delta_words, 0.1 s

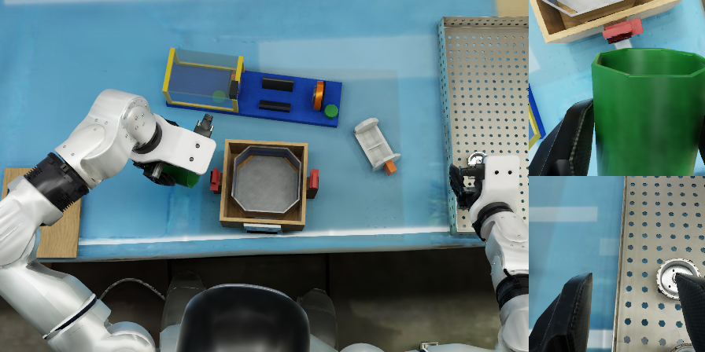R 332 875 226, -6 61 79, 100 2 6, 47. L -125 793 209, 25 96 -9, -34 0 -94, 52. Camera 955, 0 97 24, 100 0 0

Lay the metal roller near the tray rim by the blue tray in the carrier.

R right 14 down 3 away 1 tipnear 3 cw 2 open 1 L close 11
